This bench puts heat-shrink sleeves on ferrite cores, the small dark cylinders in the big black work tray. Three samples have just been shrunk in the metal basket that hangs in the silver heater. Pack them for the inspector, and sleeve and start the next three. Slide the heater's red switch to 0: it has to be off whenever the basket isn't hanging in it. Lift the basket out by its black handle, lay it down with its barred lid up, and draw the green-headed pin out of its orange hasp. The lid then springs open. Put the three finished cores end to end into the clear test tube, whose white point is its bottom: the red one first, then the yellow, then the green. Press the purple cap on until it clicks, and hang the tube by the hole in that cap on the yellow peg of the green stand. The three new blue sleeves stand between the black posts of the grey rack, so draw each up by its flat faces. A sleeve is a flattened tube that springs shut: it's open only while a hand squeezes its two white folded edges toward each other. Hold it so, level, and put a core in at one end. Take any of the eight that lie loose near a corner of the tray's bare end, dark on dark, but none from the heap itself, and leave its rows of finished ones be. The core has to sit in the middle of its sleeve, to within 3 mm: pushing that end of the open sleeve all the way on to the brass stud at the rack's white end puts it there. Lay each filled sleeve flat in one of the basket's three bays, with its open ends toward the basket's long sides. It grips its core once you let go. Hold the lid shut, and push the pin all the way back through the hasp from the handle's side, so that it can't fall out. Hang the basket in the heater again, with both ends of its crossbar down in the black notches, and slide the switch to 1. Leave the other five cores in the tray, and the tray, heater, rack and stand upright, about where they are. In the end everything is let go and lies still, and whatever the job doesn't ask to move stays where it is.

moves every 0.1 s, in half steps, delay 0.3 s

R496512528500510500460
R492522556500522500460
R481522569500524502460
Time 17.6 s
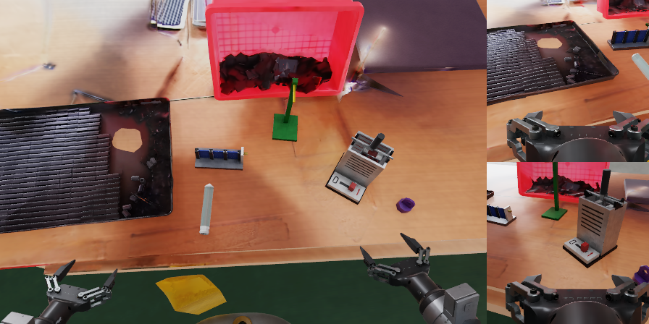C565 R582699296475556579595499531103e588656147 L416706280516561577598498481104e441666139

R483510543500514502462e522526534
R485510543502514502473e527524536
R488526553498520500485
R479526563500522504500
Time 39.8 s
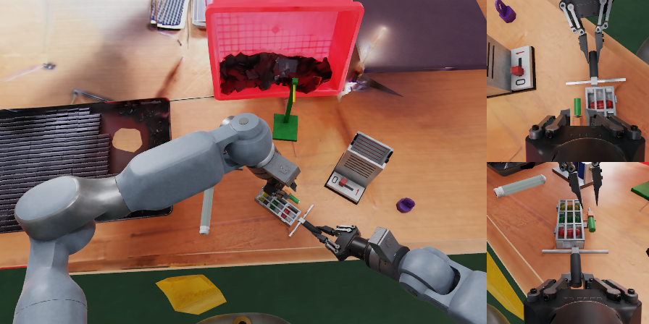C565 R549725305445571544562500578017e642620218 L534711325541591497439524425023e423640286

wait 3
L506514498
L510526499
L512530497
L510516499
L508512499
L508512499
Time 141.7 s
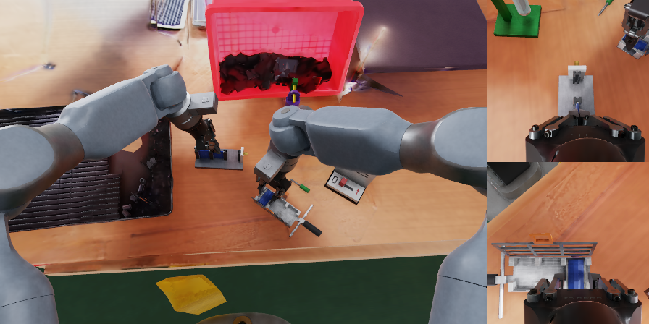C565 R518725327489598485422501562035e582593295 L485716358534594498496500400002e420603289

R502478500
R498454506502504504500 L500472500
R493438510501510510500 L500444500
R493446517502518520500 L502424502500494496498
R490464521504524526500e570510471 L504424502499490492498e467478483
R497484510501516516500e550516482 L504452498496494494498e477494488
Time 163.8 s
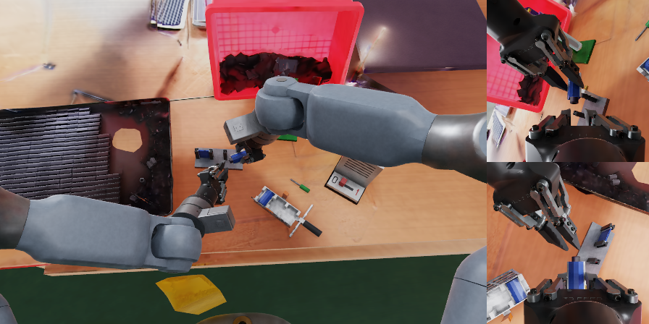C565 R498699346475596512462479590026e587590293 L489699340526556579529573438021e400598278

R542528529504532500490e518508495 L464500529472512504500
R554534530504540500490 L446488556474512504500
R550536528504538500490 L446494554470512504500
R544540523504536502490 L446494556470510504500
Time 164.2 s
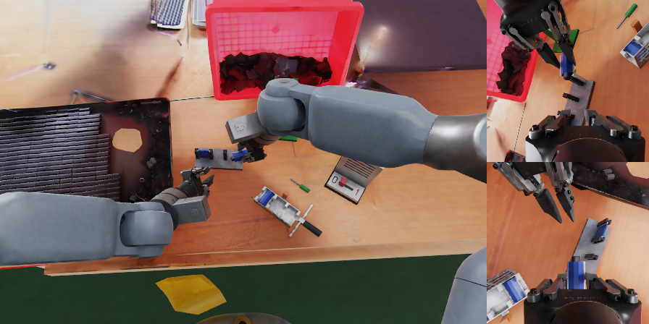C565 R501701349476596515469477592026e588590292 L480700338530569566524561425022e394586270

R542542525504536502490 L447492558472510504500e515488507
R525552514500524502490e494514506 L448496556471512506500e521500520
R508556507500512502490e475504512 L452496556472512504500
R504534504 L470494546486506503500
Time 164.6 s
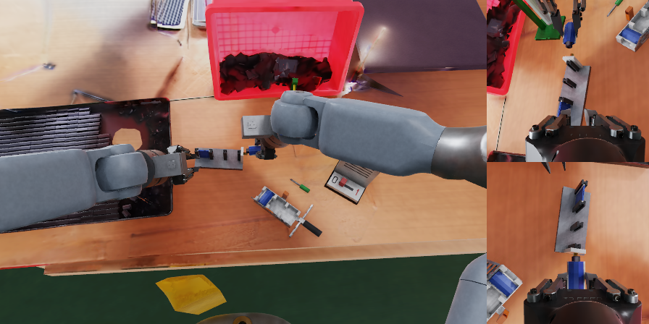C565 R511708356481595526496473596026e592595291 L471701345535584542514540409022e395578267

R504514500 L469494544488504503500
Re482476505 L476502526480508500500
Re476466504 L469498540482506503500
R504498502 L480496531492502501500
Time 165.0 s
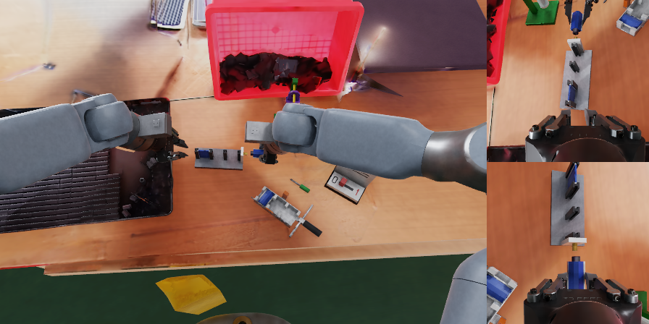C565 R513716358483595528504473596026e591597293 L463702351535591523505523403022e400579271

L486494527496502500500
Re476470502 L487498517492504499500
Re468462504 L488498523492502501500
R502496502 L490496521494502502500
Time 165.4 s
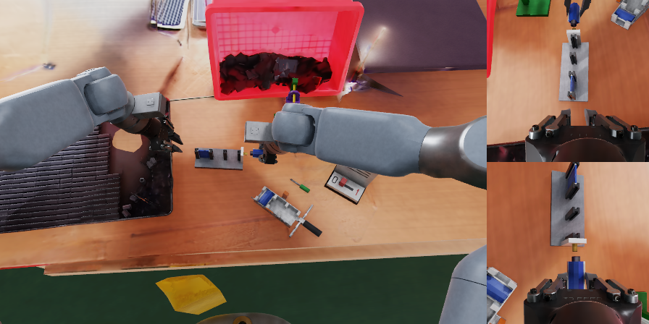C565 R513716358483595528504473596026e588594293 L459703355535593510500511401022e406582277

L493496519494502500500
L491498517494502500500
Re468466502 L493498517496502500500
Re464464503 L495496518496502500500
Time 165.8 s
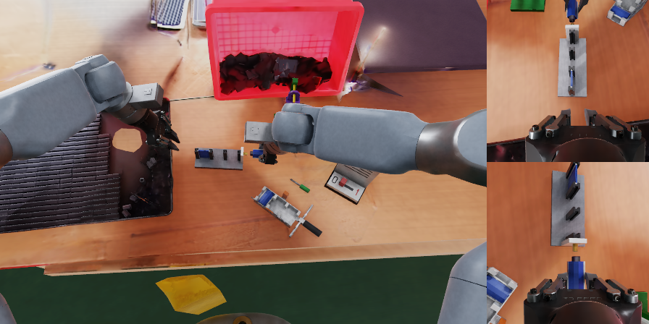C565 R513716358483595527504473596026e585590293 L456703356534594502497503400022e410586280

R504498504 L497496514
L499496512
L501494508
L504496506
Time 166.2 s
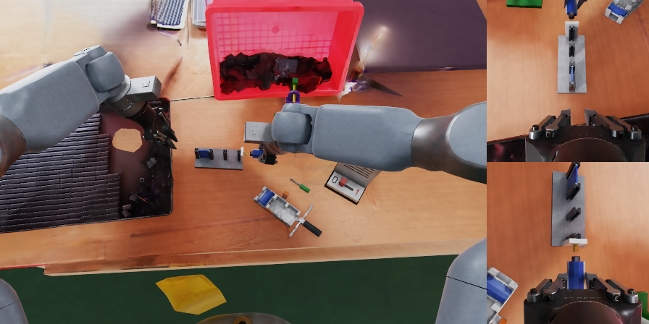C565 R513716358483595528504473596026e582587294 L455703358534594497496499400022e412588283

L504498504
hold
hold
hold
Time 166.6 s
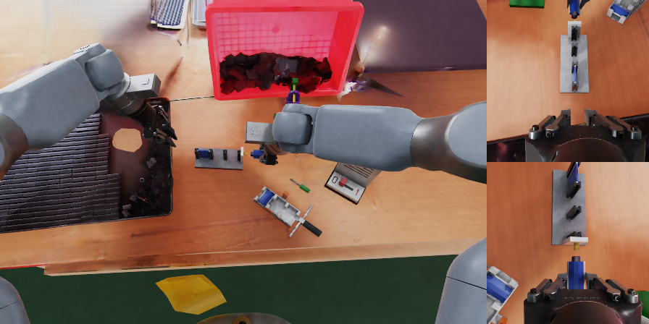C565 R513716357483595527504473596026e581586294 L455703359534594498496499400022e412589283

hold
R488500501
R478502500
R482502499
R486504497e476492504
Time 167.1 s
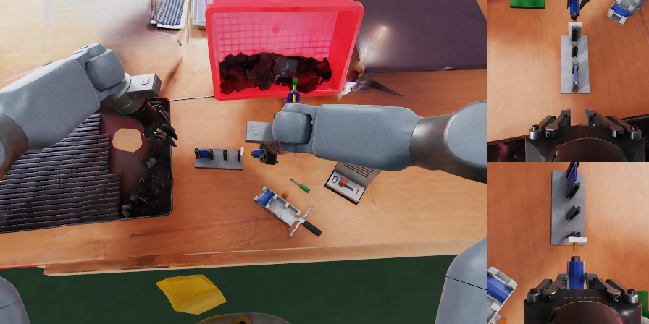C565 R513716358483595527504473596026e580586294 L455703359534594498496499400022e412589283

R488502499e474488504
R486500501
R490500503
R488502501
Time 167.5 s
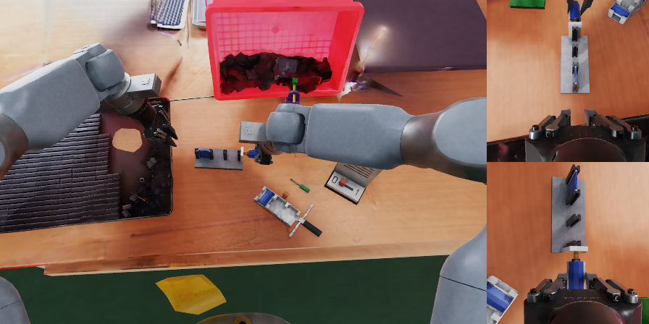C565 R510716357482595527504473596026e578586295 L455703359534594498496499400022e412589283

R486502499
R490502499
R494502500e486494501
Re488494501
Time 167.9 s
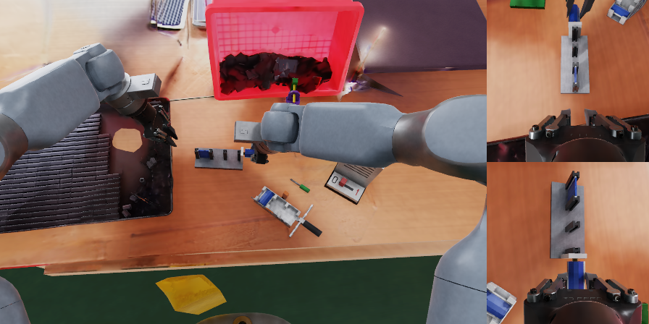C565 R507716358483595528504473596026e574585295 L455703359534594498496499400022e412589283

hold
hold
hold
R517496493498496500490 L528508498
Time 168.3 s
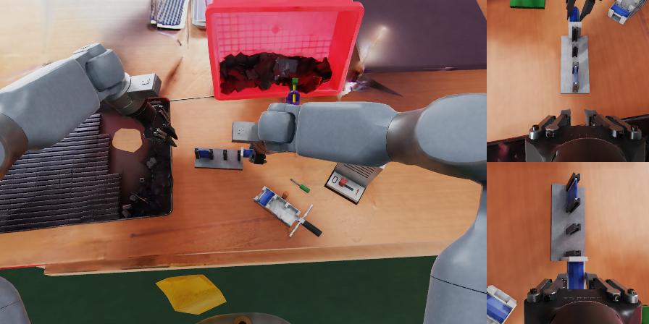C565 R506716358483595527504473596026e573584295 L455703359534594498496499400022e413589283

R535496489498492498490 L556516498
R539498491 L557518492
R526496474496486494490 L553518494
R517490459495474492490 L556520496
R514490469494478494490 L555516494e511518509
